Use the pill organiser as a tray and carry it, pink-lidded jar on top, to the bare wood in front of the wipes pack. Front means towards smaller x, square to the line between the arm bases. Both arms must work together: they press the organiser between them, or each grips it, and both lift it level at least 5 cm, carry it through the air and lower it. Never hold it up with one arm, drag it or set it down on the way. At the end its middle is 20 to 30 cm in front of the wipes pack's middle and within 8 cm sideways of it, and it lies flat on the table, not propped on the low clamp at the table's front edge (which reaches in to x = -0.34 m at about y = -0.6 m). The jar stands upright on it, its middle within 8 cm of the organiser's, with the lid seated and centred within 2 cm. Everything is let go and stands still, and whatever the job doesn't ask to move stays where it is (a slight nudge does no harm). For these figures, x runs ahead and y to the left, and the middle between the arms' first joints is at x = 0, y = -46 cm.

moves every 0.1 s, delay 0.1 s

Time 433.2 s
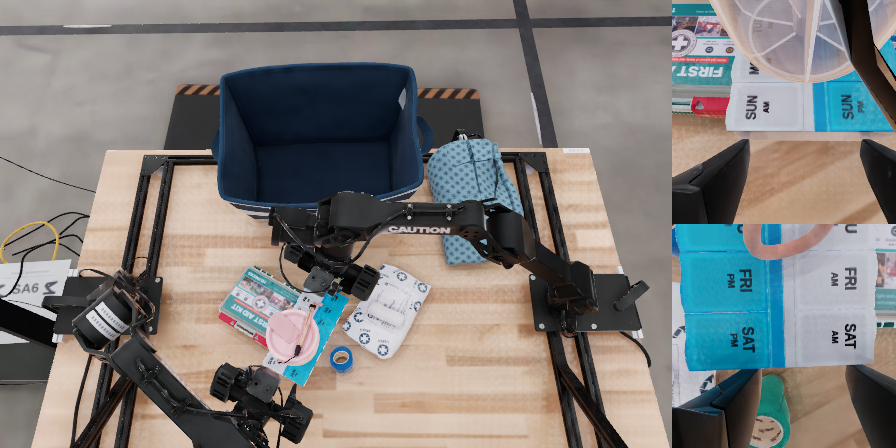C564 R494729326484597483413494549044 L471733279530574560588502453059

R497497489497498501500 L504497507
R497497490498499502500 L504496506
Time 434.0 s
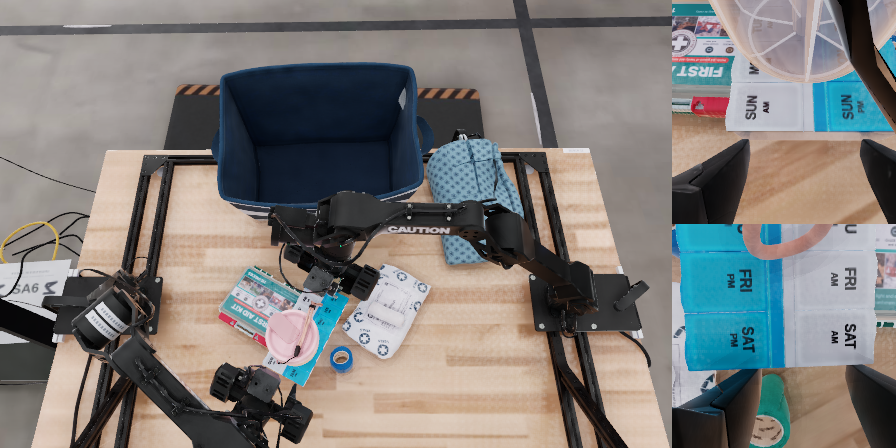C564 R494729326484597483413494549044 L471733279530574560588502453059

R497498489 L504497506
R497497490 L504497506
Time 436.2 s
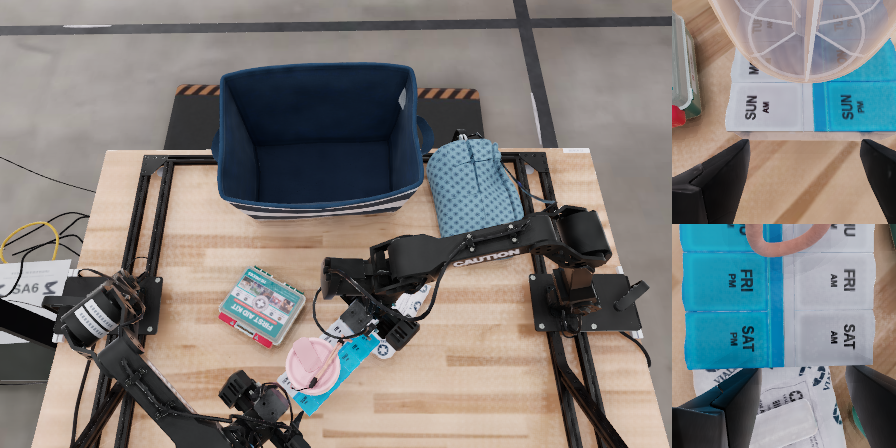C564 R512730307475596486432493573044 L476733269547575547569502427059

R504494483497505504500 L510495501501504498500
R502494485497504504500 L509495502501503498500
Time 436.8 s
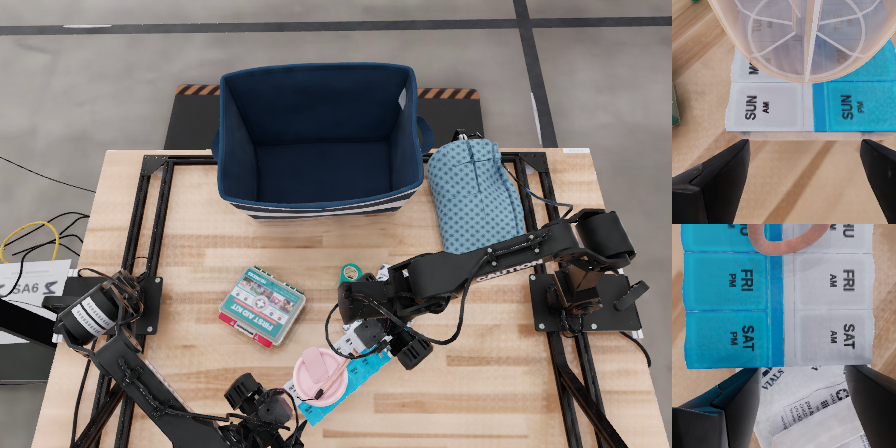C564 R518730300472595488441493580044 L478733266551576541560502420059

R502493483497504505500 L511495501501503498500
R501492483498504505500 L511494501502503497500
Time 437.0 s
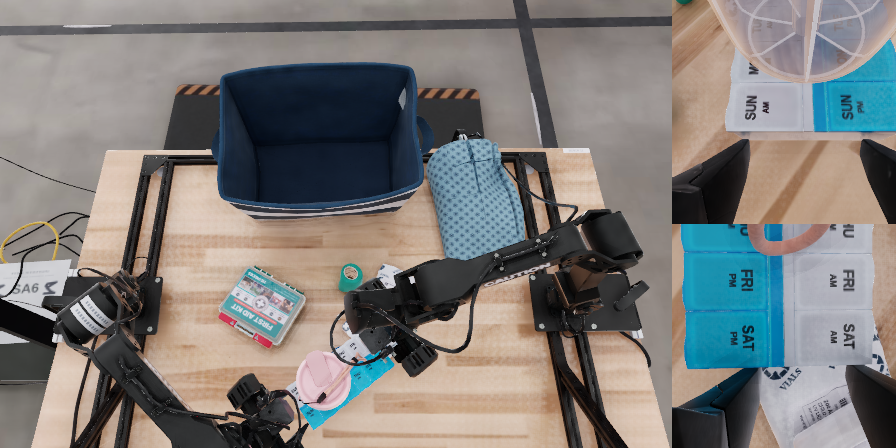C564 R519730298472595488443493582044 L479733265552576539558502419059

R500492485498505505500 L511494501501503497500
R501492484498505504500 L511495502501503497500
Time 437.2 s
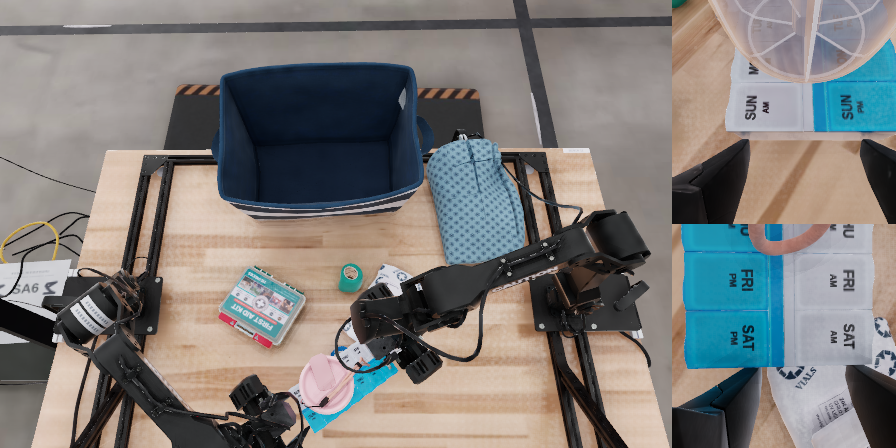C564 R522730295471595490446493584044 L480733264554575537555502416059

R500492484497505505500 L511494501501503497500
R499492484498505505500 L511494501501503497500
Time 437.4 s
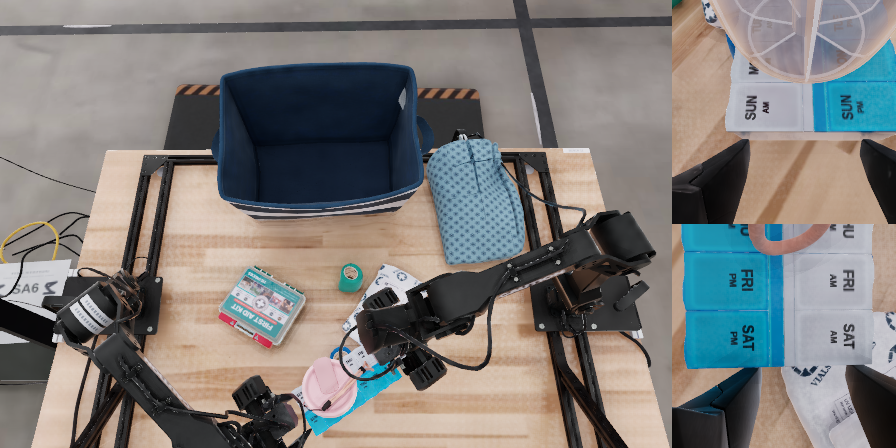C564 R523730293471595490448493585044 L481733263555575536552502415059

R499492484498505505500 L512493501501503497500
R500492484498505504500 L512493501501503498500
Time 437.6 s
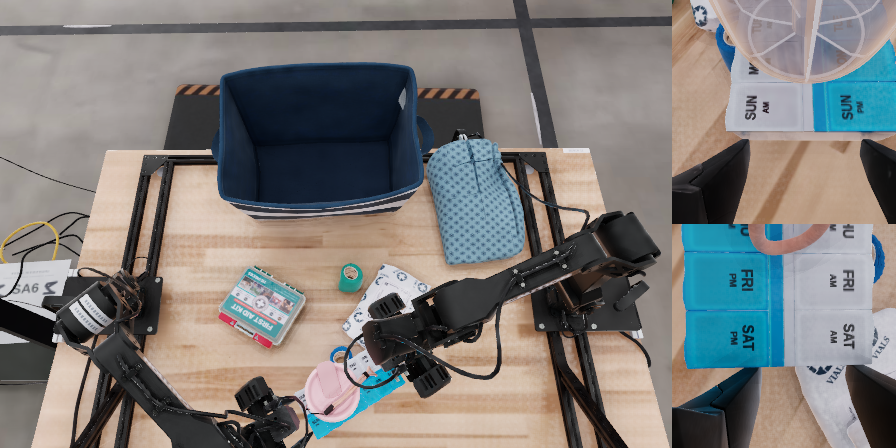C564 R525730291470595492451492587044 L482733262556575534549502413059

R499492484497505504500 L512494501501503498500
R499493485498505504500 L512494500500503497500
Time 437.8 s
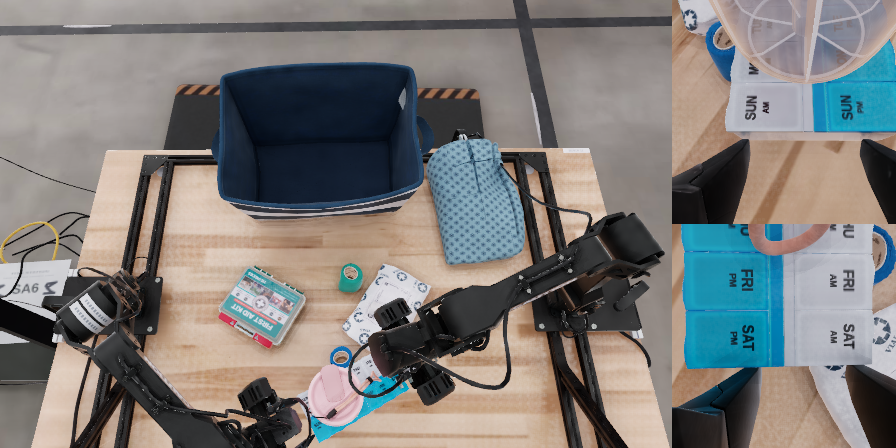C564 R527730288470595493455492589044 L483733261557576531546502411059

R496493489498503505500 L510494502500501497500
R495493488498503505500 L510495503501501497500
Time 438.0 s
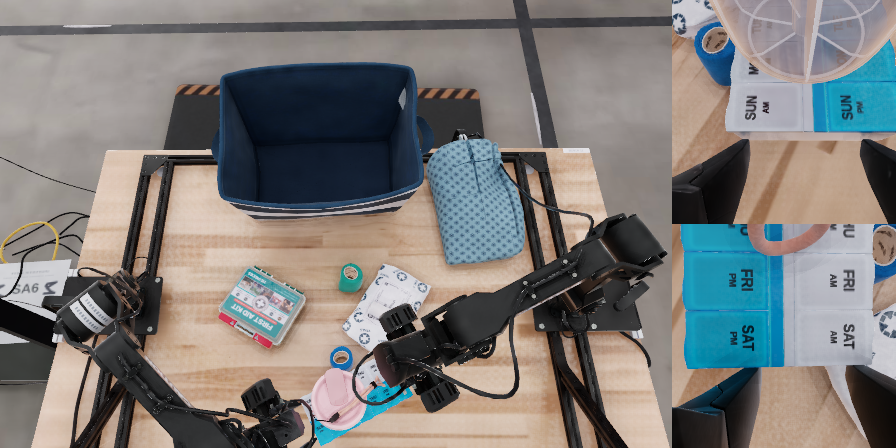C564 R529730285470595494458493590044 L484733260559576529543501410059

R496494487498504505500 L511496501501502497500
R499495484498505505500 L512497501501503497500
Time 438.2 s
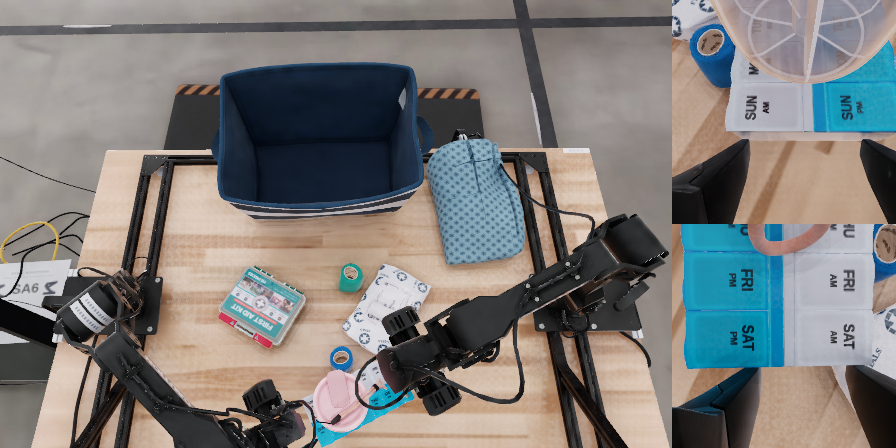C564 R530730284470595494459492591044 L484733260559576528542501409059

R498495485497506505500 L513496501500503497500
R497495485497506505500 L512496501500503498500
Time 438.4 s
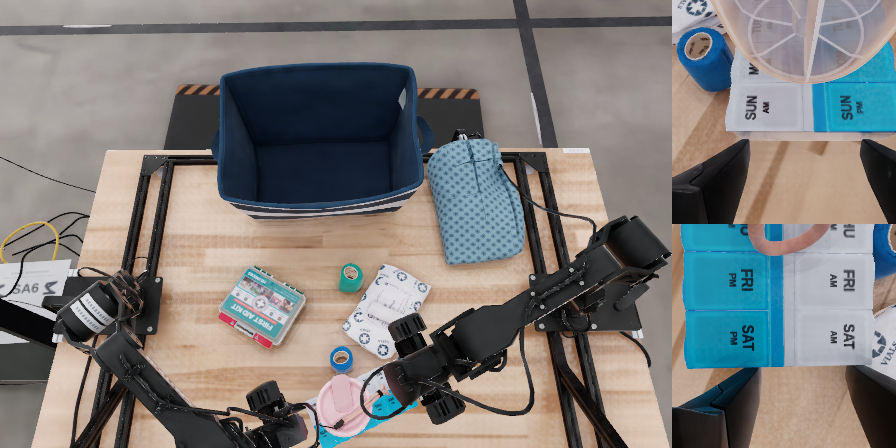C564 R532731281469595496463492592044 L486734259560575526538501407059

R497494484497506505500 L512495500500503497500
R497494485498506505500 L512496500501503497500
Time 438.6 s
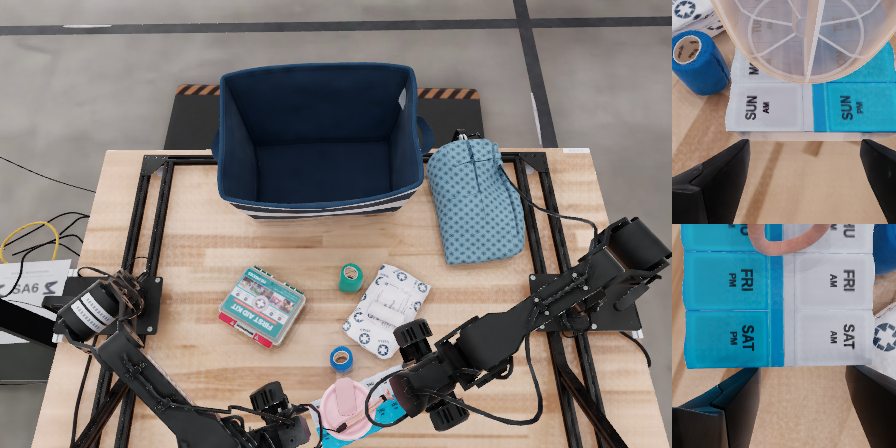C564 R534731279469595497466492594044 L486734258561576523535501406059

R495494489498504504500 L511496502
R494496490498504504500 L511497503500501497500
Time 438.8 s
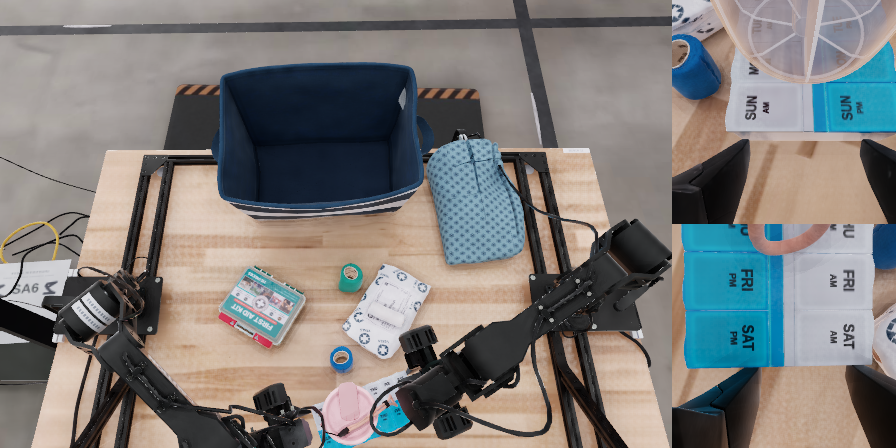C564 R535732276469595498469492595044 L487735257562576522532501405059

R496499489498505504500 L511500503500502497500
R497502487498506505500 L512501502500503497500
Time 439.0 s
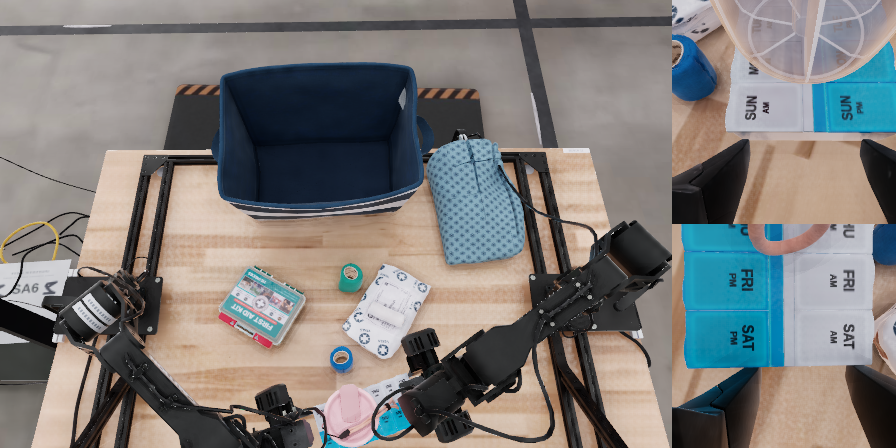C564 R536733275469595499471492595044 L488736257562576520530501404059

R496501487498506505500 L512500501500503497500
R496501488498506504500 L512500501500502497500
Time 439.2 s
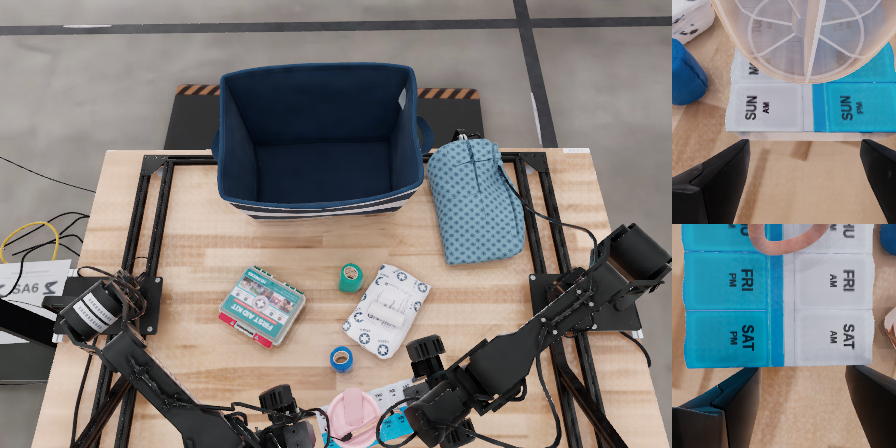C564 R537735273469595500474492596044 L488737256563576518526501403059

R497501488499506504500 L513501502500503497500
R497502488499506504500 L512501502500503497500
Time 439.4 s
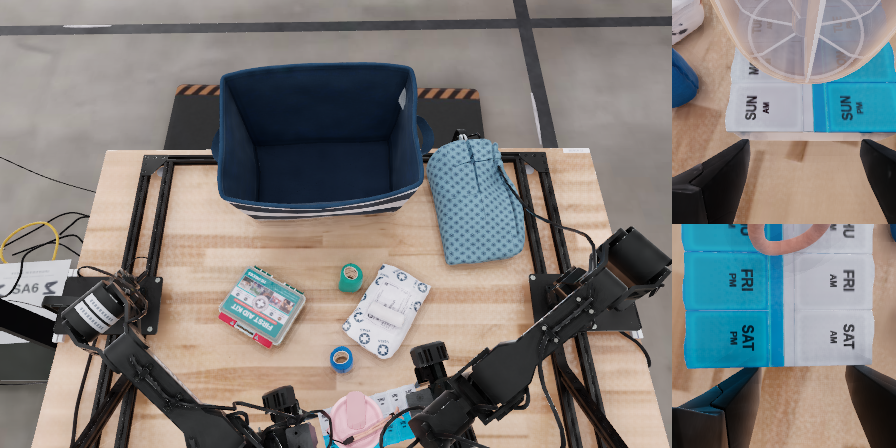C564 R539736271469595501477492597044 L489739255563576516523501403059

R495499492499504504500 L511498503500501497500
R493500494499504504500 L510500504499501497500
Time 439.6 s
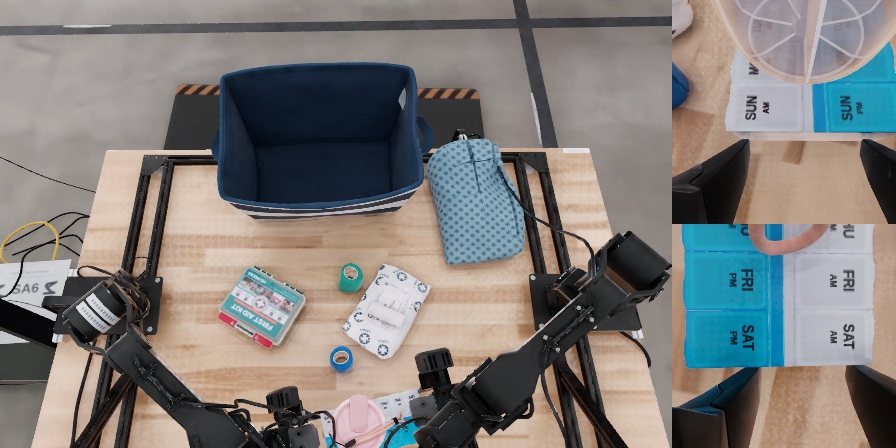C564 R540738269469595502480491598044 L490741255564576514520501402059

R493503494498505504500 L510503504499502497500
R493505494499505504500 L510504504500502497500
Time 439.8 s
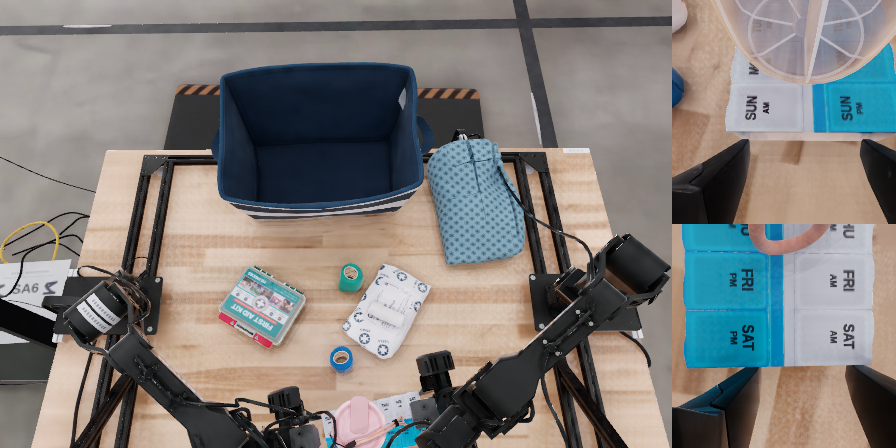C564 R540740268469595503482491598044 L490743255564576512518500402059

R493504494499505504500 L510501505500501497500
R492502495499505504500 L510501505500501497500
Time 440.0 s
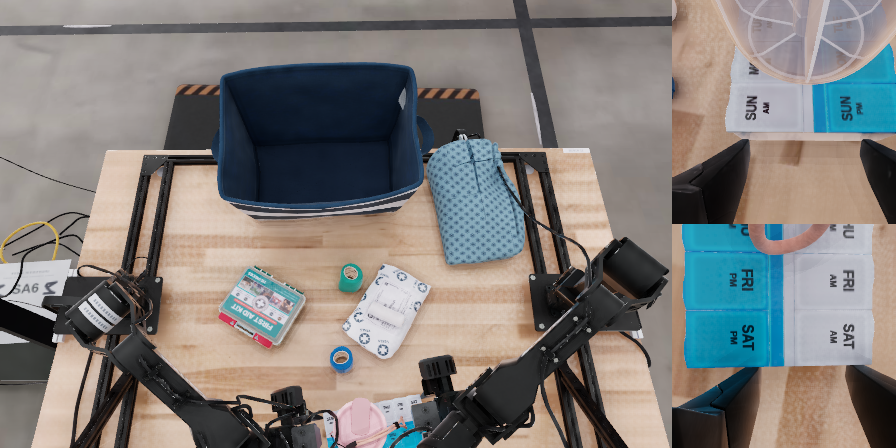C564 R541742267468595504485491598044 L490745255564576511516501401059

R492501496499504504500 L510499504499501496500
R492501496499504504500 L510499504499501496500
